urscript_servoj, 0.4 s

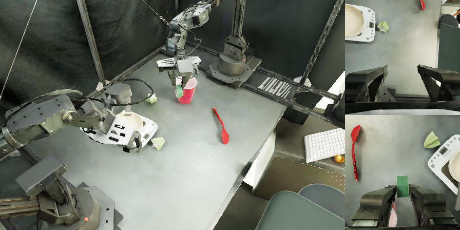R joints -6 8 2 7 73 -58, 21 -53 181, -13 14 -98, 63 77 3, 19. L joints -22 -52 43 4 70 -31, -60 280 241, -15 -48 -86, -96 -13 24, 54. Camera -383 514 751, 42 -55 -72, -79 -61 0
servoj([-0.1118, 0.1341, 0.0401, 0.1282, 1.2818, -1.0060]) # right
rq_move(164) # right
servoj([-0.3883, -0.9011, 0.7477, 0.0678, 1.2258, -0.5352]) # left
rq_move(0) # left

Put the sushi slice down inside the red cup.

servoj([-0.1534, 0.0261, 0.1650, 0.0694, 1.3241, -1.0255]) # right
rq_move(238) # right
